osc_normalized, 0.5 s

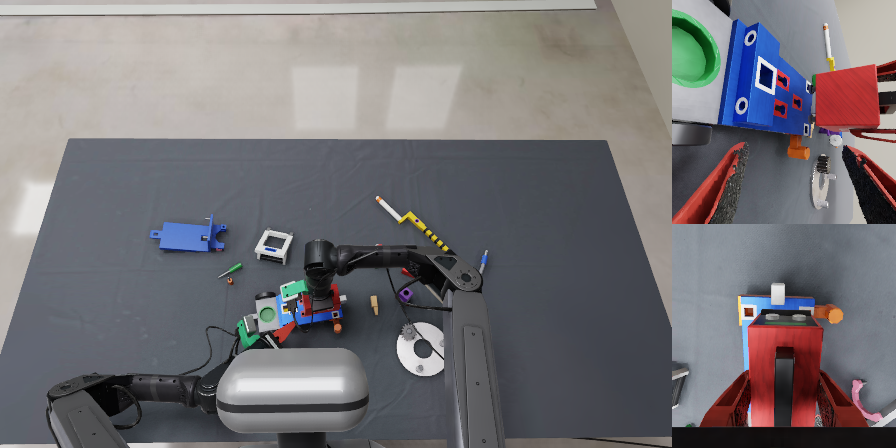R 402 -20 126, -3 4 -100, -98 -19 2, 52. L 330 63 99, 66 -59 -47, 14 -51 85, 62. Camera 65 -30 1208, 45 -3 -89, -3 -100 2

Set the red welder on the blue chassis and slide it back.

[0.017, 0.043, -0.028, -0.043, -0.005, -0.039, 0.77, 0.000, -0.030, -0.003, -0.088, 0.004, 0.033, -0.30]
